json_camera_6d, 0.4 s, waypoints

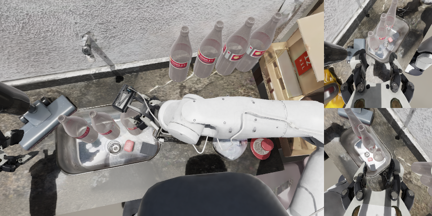R -82 9 709, -61 -7 79, 44 -86 27, 63. L -399 108 658, 55 -32 77, 69 69 -21, 63. Camera 1053, 0 -30 -95
{"right": {"position": [-0.082, 0.009, 0.709], "rotation": [-0.656, -0.509, -0.558, 0.441, -0.858, 0.265], "gripper": 0.063}, "left": {"position": [-0.399, 0.108, 0.658], "rotation": [0.463, -0.655, -0.597, 0.695, 0.687, -0.214], "gripper": 0.063}}

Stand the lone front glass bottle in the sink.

{"right": {"position": [-0.075, 0.010, 0.702], "rotation": [-0.660, -0.509, -0.553, 0.442, -0.858, 0.263], "gripper": 0.064}, "left": {"position": [-0.399, 0.108, 0.658], "rotation": [0.463, -0.655, -0.597, 0.695, 0.686, -0.214], "gripper": 0.064}}
